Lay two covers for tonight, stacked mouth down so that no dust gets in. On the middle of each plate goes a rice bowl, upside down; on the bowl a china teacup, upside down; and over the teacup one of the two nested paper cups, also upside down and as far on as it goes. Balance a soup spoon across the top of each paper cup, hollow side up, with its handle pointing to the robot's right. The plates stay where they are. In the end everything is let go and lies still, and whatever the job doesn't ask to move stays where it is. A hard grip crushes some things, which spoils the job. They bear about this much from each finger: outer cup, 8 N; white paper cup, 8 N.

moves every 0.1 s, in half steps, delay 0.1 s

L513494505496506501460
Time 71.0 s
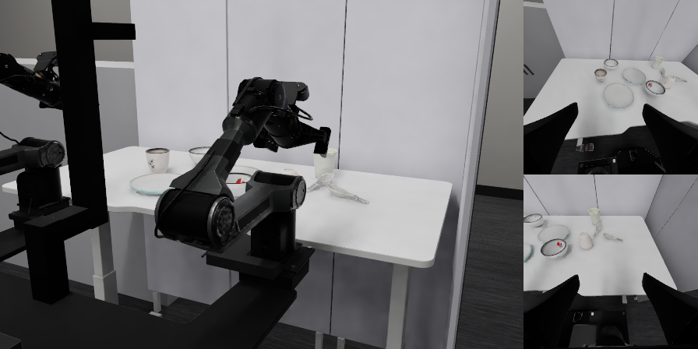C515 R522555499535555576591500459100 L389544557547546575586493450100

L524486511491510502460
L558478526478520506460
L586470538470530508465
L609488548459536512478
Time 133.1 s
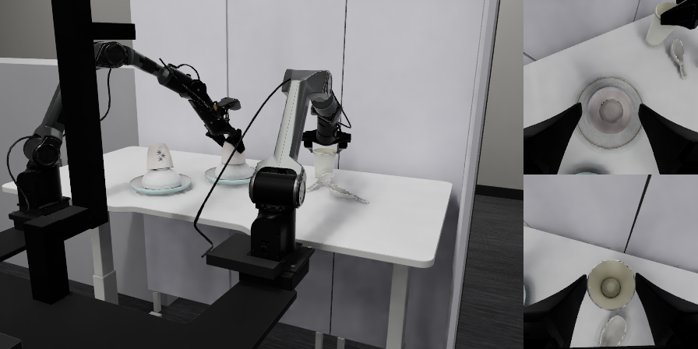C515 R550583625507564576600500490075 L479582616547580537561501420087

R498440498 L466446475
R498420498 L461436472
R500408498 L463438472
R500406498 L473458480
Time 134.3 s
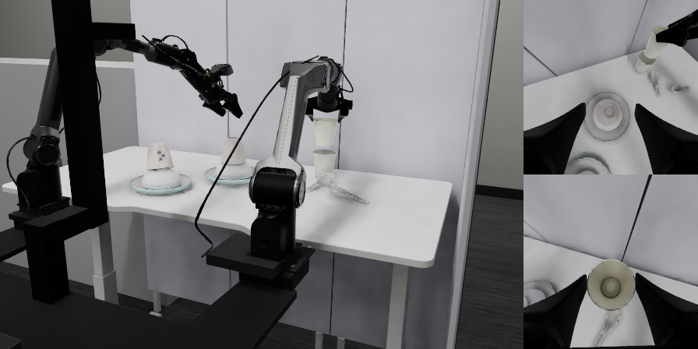C515 R549559625506565576599502490075 L479554616557570544566493425075

R468458506512522560500 L526330532497478442500
R434464511510520573500 L519328528492478437500
R407472518506516581500 L511324525489478434500
R376482520501510586500 L498332518479476432500
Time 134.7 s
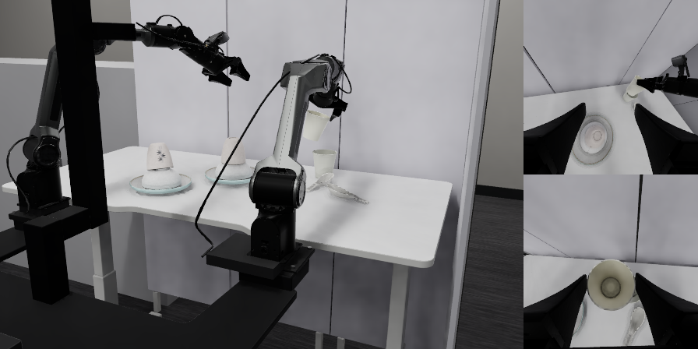C515 R543555626495562578592533479075 L484529622569552551570471434075

R355490520495506587500 L489340516473476429500
R358498514490506588500 L476386509460474435500
R374498509486508587500 L468428506451474439500
R404496503483512584500 L464500499438474453500
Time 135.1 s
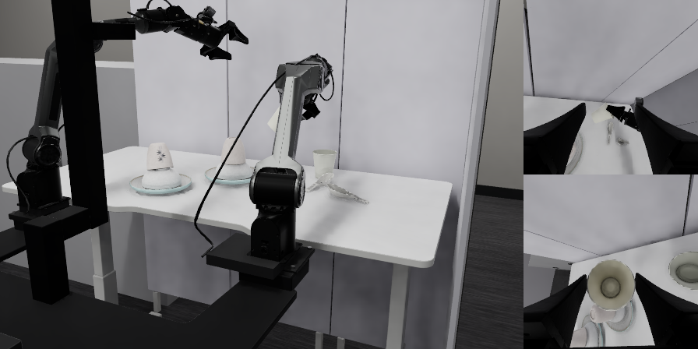C515 R521553629472556578566571473075 L483509625576535555563439452075

R431500498479516583500 L462556496431474466500
R446512493473518582500 L461606492429476479500
R453522492469518582500 L462630488429476486500
R447528489465516581500 L460632484436476491500
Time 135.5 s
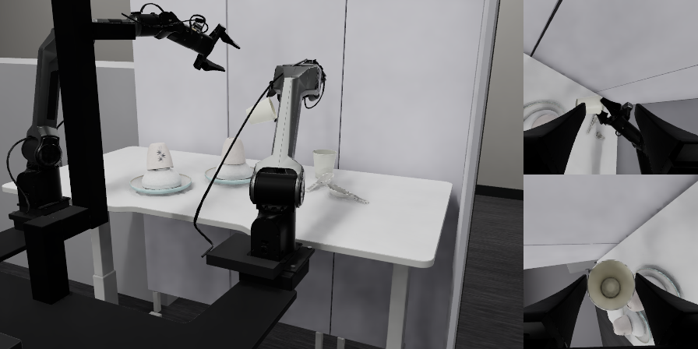C515 R509553630456548576526588459075 L477519624574544552557419488075

R444532487463514580500 L459624480442476492500
R436526483463510580500 L467590483456480493500
R432518482463510580500 L472560486469484494500
R431500478464508578500 L485522493485490495500
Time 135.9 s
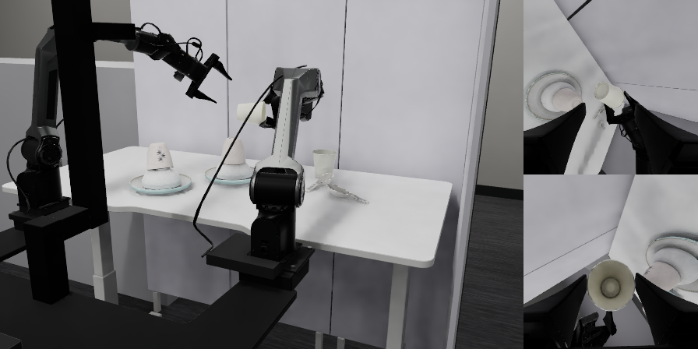C515 R502558628444541572484580442075 L472540621568559544556420521075

R435488477465508574500 L493500496495492495500
R451480480474506560500 L496488499499496494500
R465476483481504545500 L496488499
R482476488491502527500 L496490499
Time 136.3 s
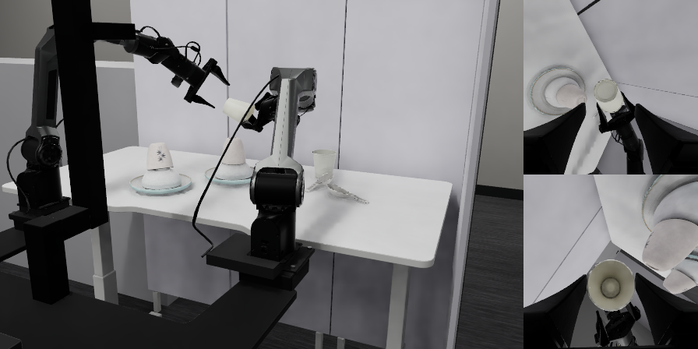C515 R491559625434531569455556431075 L471543620567561543555421527075

R491480492497500514500 L496490499
R495486493500500508500 L498492502
R495488493 L498494502
R495490493
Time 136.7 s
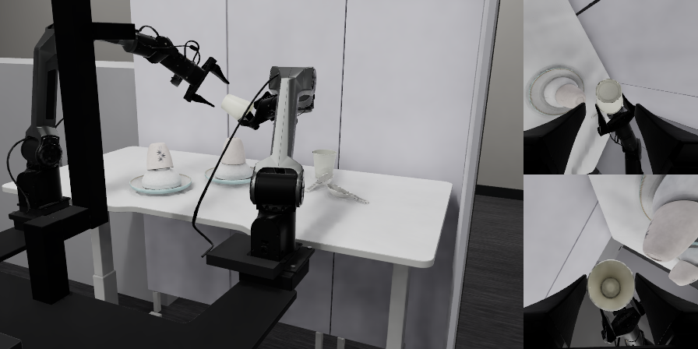C515 R490557624433528569450551430075 L470542620568559543553420527075

R497490495
R497490495
R496494497
hold
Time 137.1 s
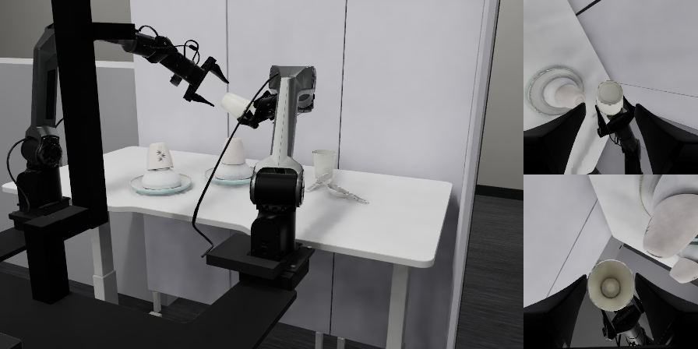C515 R490556624433527569449550430075 L470541620568559543553420527075

hold
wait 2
L507506504
L513512507
L524520513
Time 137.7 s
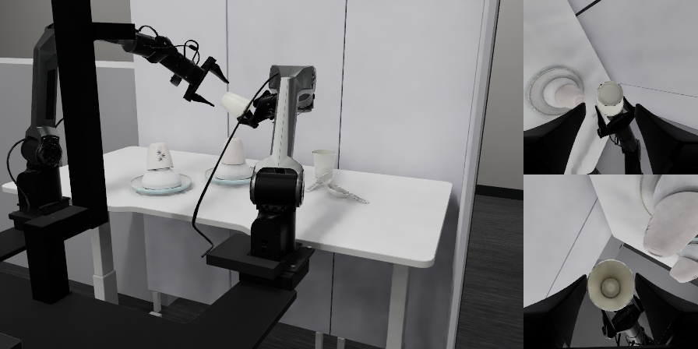C515 R489556624432527569449550430075 L470541621568559544553419526075

L531526519
L533528519
L526520511500500502500
L525516509
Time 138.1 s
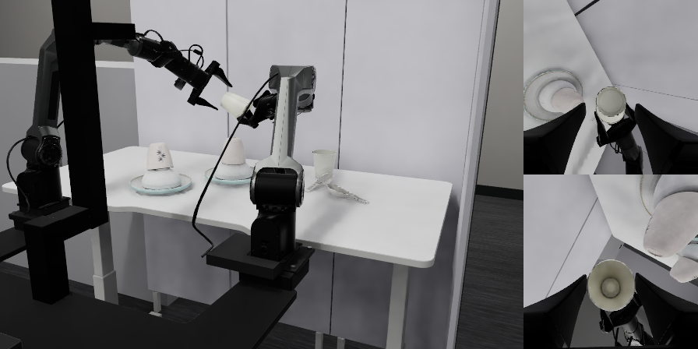C515 R489556624432527569449550430075 L473545624567559544553420527075

L523514509
L521516508
L521516508
L519516508
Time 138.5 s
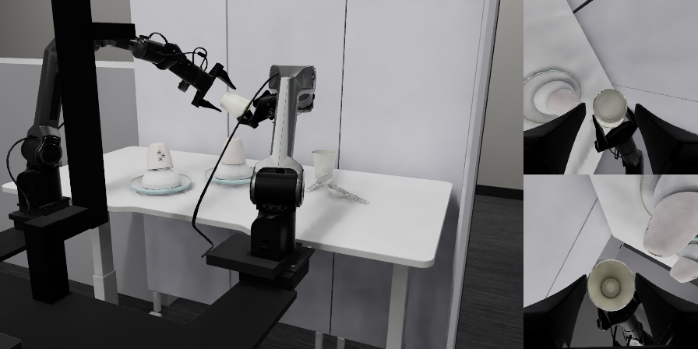C515 R489556624432527569449550430075 L475546625567559544553420528075

L519514506
L517514506
L516510503
L512508502
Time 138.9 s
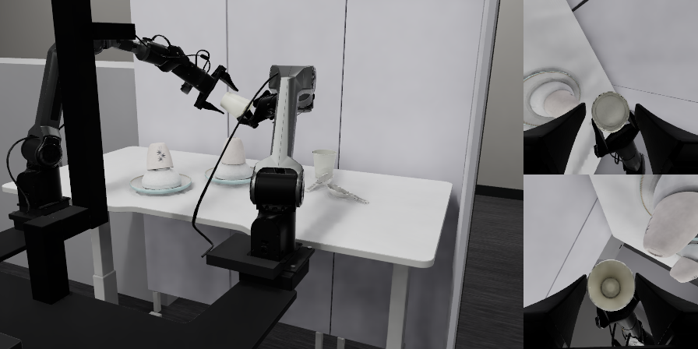C515 R489556624432527569449550430075 L477548626567559544553420528075

L510506502
L508506500
L508506500
L508506500
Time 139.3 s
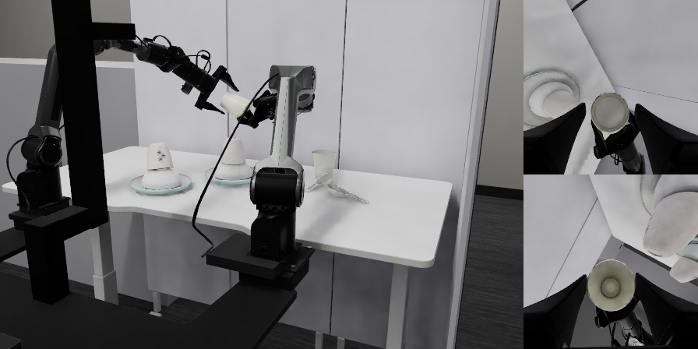C515 R489556624432527569449550430075 L477548626567559544553420528075

L506504499
L504502501
L502502500500500500476
L500502500500500500476
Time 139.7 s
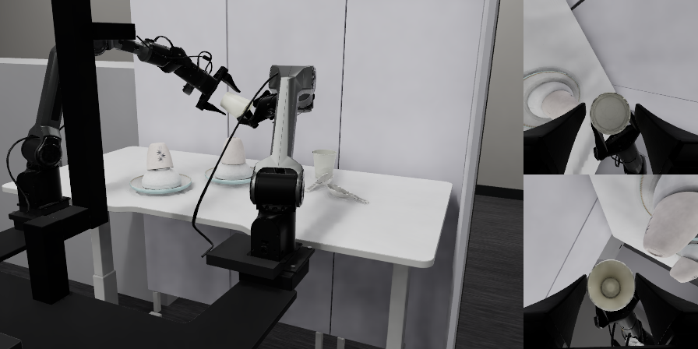C515 R489556624432527569449550430075 L478549626567560544553420527070

L500500500500500500487
hold
hold
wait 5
R500500500498500500523
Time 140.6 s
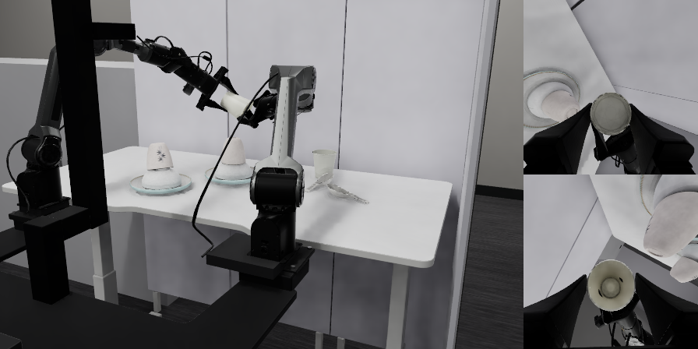C515 R489556624432527569449550430075 L478549626567560544553420527053

R500500500498500500523
R500500500500500500513
hold
hold
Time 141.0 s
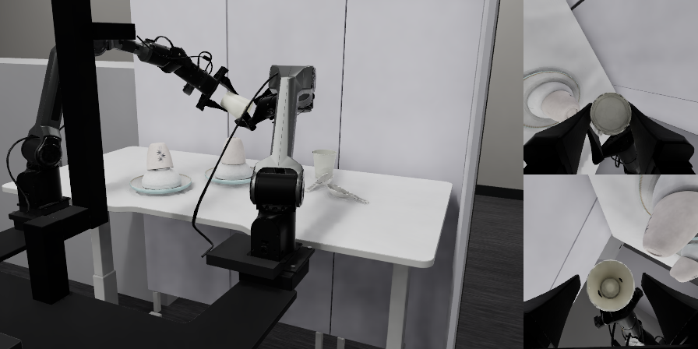C515 R489556624432527569449550430097 L478549626567560544553420527053

hold
R505498495
R510498492
R525492477 L503502496505506505500
R542488462 L506502493512512511500
R558496455500500490500 L509504487526526524500
R564504454502498480500 L512508482534536531500
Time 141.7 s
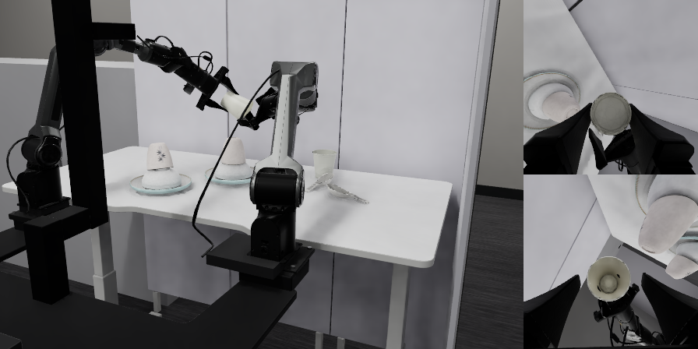C515 R492555620432527568450550430097 L479548626567560544556420522053

R564534464506494460500 L513512476543544541500
R560558473509490445500 L511516476544548544500
R561576482512484431500 L509516475548550546500
R564582486514482423500 L507516477548550546500
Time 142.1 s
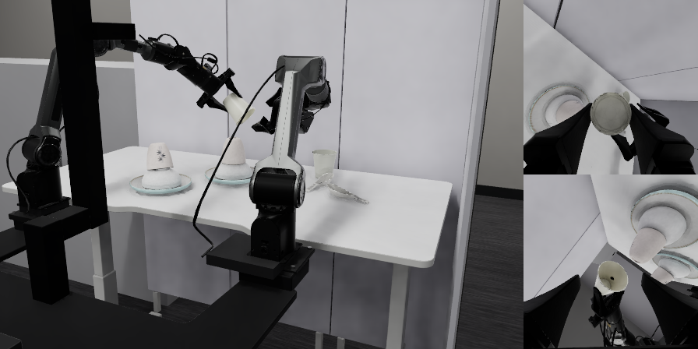C515 R502559614436538566465562430097 L480549623565563543572432490053

R571578492514478419500 L506516479548550544500
R578574497516476420500 L504516478548550544500
R586566499516474420490 L502518480548550546500
R594562499516474420490 L500522480548550546500
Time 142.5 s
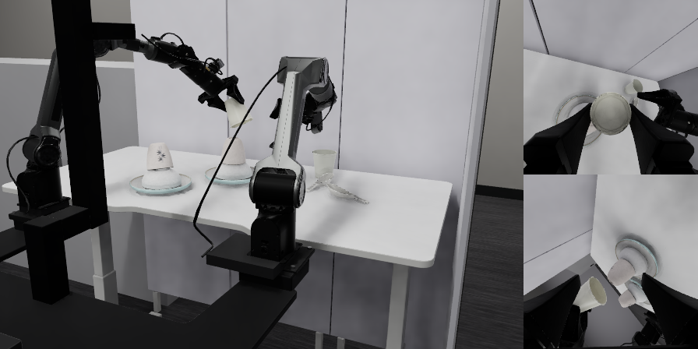C515 R511569611446558561505574433095 L481551620562566543577457453053

R604548501518474420495 L496524479544548546500
R612536502518474420500 L494528478540546543500
R617518505518474422500 L493526482530536535500
R619506506518474420500 L493524486521526529500
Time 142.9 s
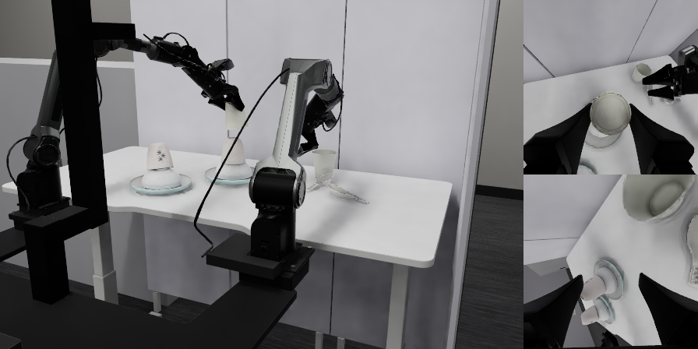C515 R525576610463572559547569445088 L481553617558569544567489427053

R615494507518474420500 L492520490511514518500
R611488508516472420500 L493516494504506511500
R595482515516468422500 L495514497501502506500
R581480523514466421500 L495514497
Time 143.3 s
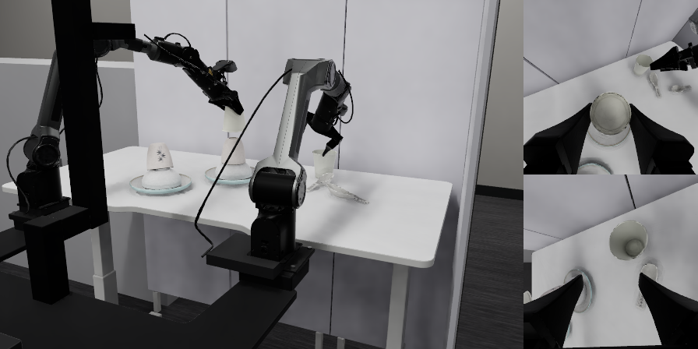C515 R541576611484578560580546462088 L481554617556570544562500421053

R557490532513466425500 L495514495
R535502540510464429500 L495514495
R516512540507470444500 L497510495
R503514535504476460500 L496506497
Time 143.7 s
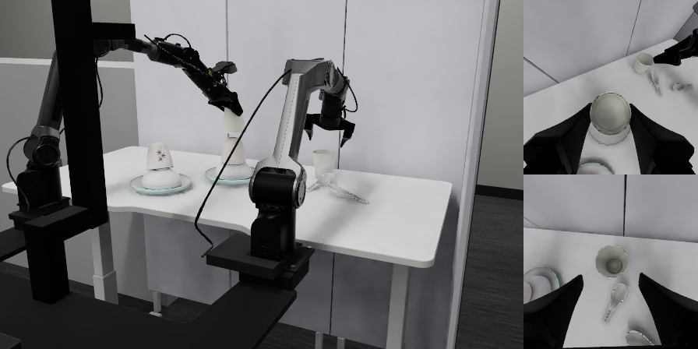C515 R549575614502578563597513482088 L480555616556570544561501421053

R503508525505488476500 L498504500
R507500518505494487500
R510496512506500493500
R510496510505500495500
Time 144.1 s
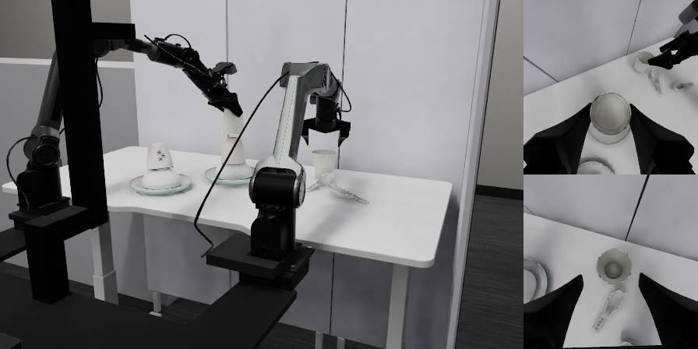C515 R547577617505577563600502490088 L480556616555571544561501421053

R511498508505500497500
R508498510505500497500
R509498508
R507498506
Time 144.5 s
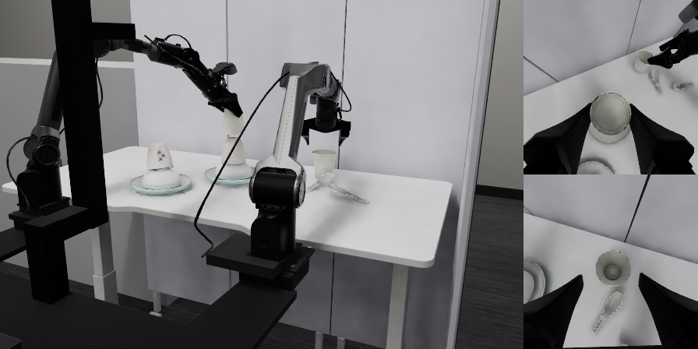C515 R548577618505576564600500491088 L480556616555571544561501421053

R504500501
hold
hold
hold
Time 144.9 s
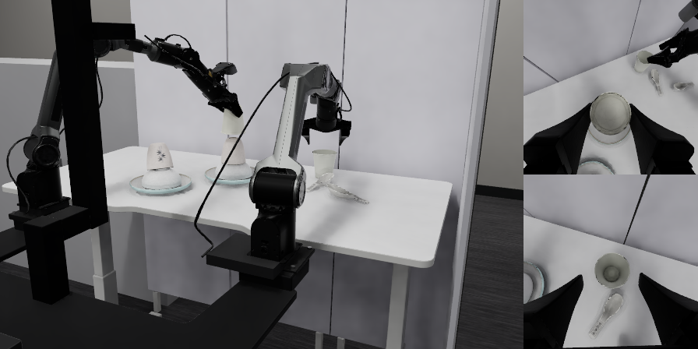C515 R548576618506575565600500491088 L480556616555571544561501421053

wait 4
R500510502 L500506500
R503516507 L500514500
R505530517 L500530500502502500500
R505538526 L504538503
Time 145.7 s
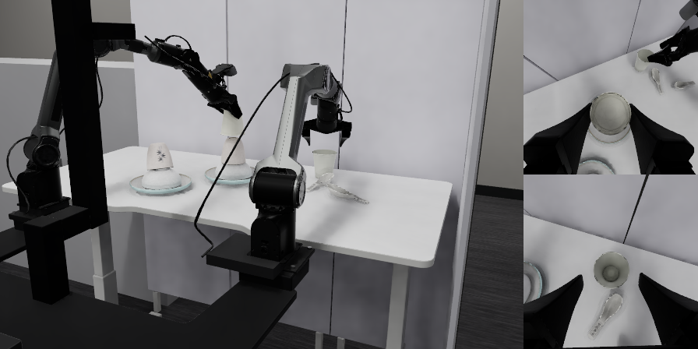C515 R549578619506576565600500491088 L479558616555572543561501421053

R503528523 L505528503
R503520525 L505526503
R501514525 L505522503
R501510525 L505520503
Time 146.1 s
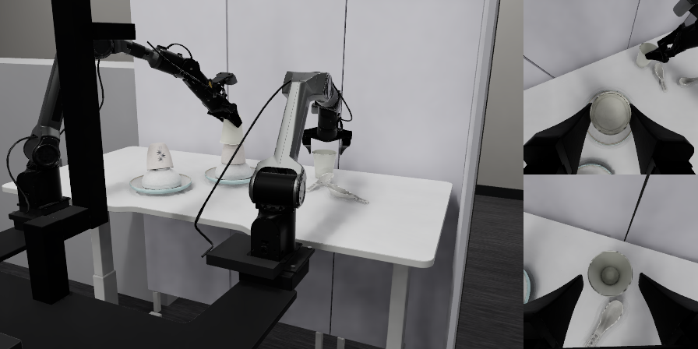C515 R550584621506577564600500491088 L479564616554572543561501421053

R498508518 L503518505
R497504514 L504514503
R496500511 L504512503
R494496511 L504512503
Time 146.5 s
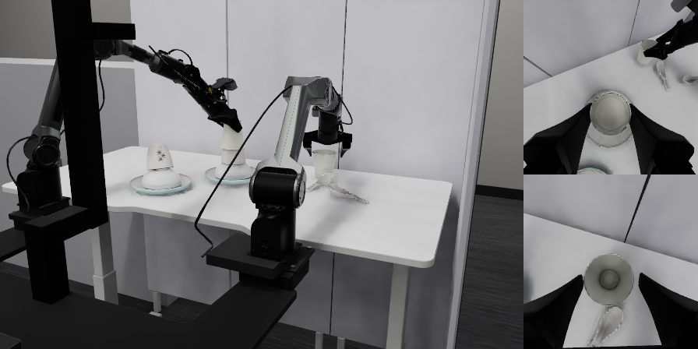C515 R551587623506576564600500491088 L479567616555572543561501421053

R494494509 L504514503
R493494507 L504510503
R493496507 L504508503
R493496507 L504506503
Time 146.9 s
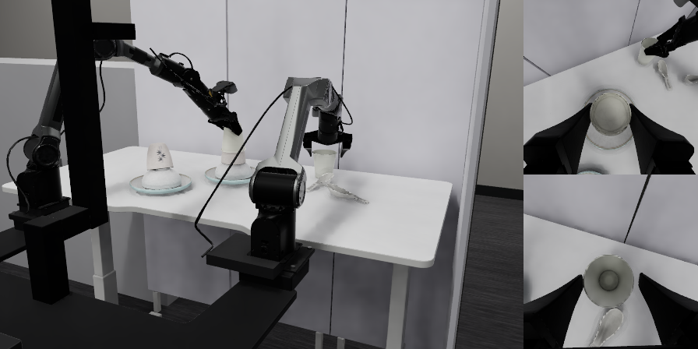C515 R551587624506576565600500491088 L480569616555572543561502421053

R495496505 L502504502
R497498504 L502504500
R498500502498502500486 L502506500
R498500500498502500486 L502504500
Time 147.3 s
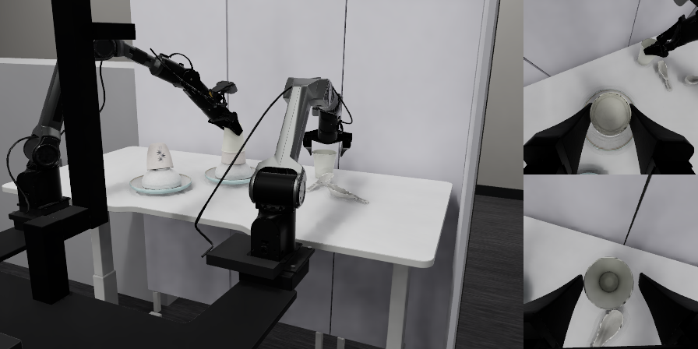C515 R551586625507576565600500490085 L480569616555571543561502421053

R498502498498500500492 L500504500
R499502496 L500504500
L500504500
L500504500
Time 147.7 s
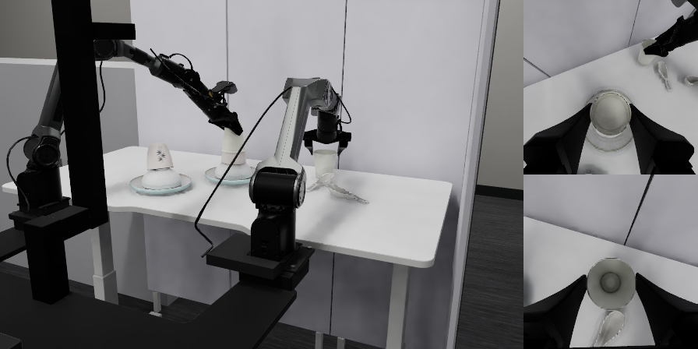C515 R550586625507576565599499490076 L480569616556571544561501421053

L500504500
hold
L498504500500500502532
L498504500500500502532
L500498500500500500519
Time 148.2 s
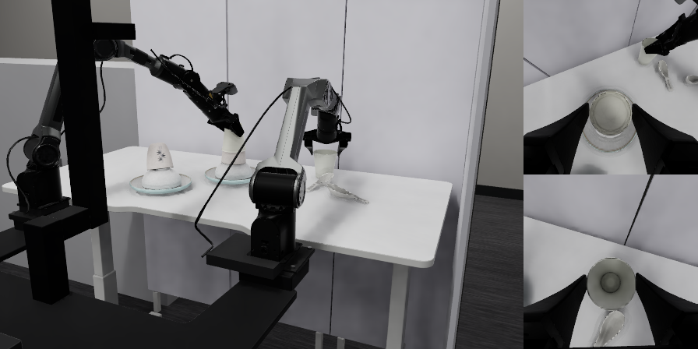C515 R550586625507576565600499490076 L480571616555571543561502420073

L500490500
L502490500
L502490500
L500490500
L502492500
L502490500
L502492500
L500492500
L502494500
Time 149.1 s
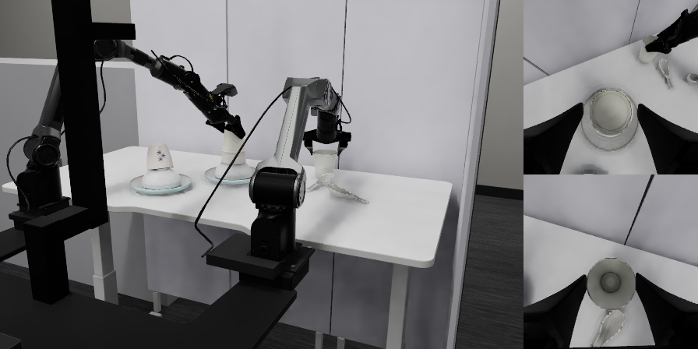C515 R550586625507576565600499490076 L480571616555572543561502420083

L502496500
hold
hold
R500490500 L496492497
R500478500 L491488494
